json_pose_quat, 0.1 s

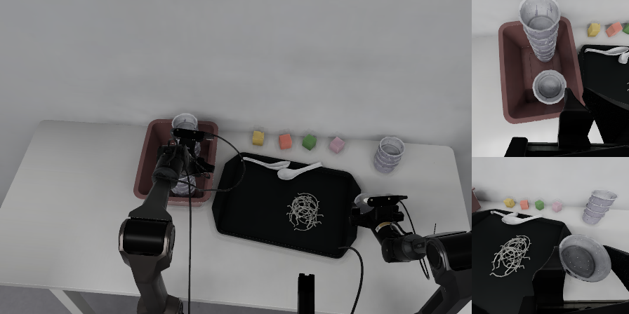R 357 -227 86, 85 13 -51, 15 -99 0, 76. L 400 271 167, 47 -9 -88, -17 -99 1, 26. Camera -322 98 1237, 58 4 -81, 7 -100 0
{"right": {"position": [0.357, -0.227, 0.086], "rotation": [0.039, -0.868, -0.067, -0.491], "gripper": 0.076}, "left": {"position": [0.400, 0.271, 0.167], "rotation": [0.026, 0.965, -0.079, 0.247], "gripper": 0.026}}

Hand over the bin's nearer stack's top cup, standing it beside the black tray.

{"right": {"position": [0.353, -0.261, 0.075], "rotation": [0.022, -0.867, -0.036, -0.496], "gripper": 0.065}, "left": {"position": [0.399, 0.307, 0.166], "rotation": [0.006, 0.968, -0.017, 0.251], "gripper": 0.027}}
